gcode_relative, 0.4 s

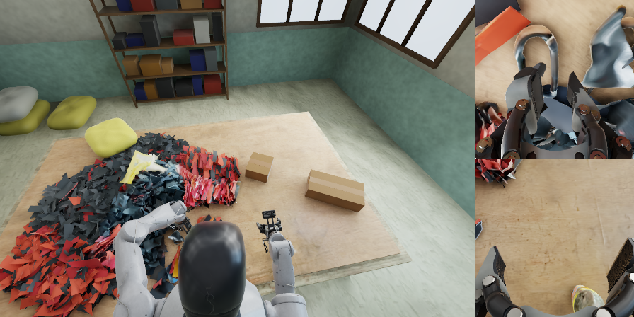R 457 -240 208, 81 13 -57, 15 -99 0, 121. L 478 282 40, 0 1 -100, -71 71 0, 23. Camera -44 -65 1324, 66 0 -75, 2 -100 1

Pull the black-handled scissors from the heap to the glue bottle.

T2 G91 G1 X-0.6 Y0.0 Z-12.0 A0.0 B0.1 C0.0 S21.6
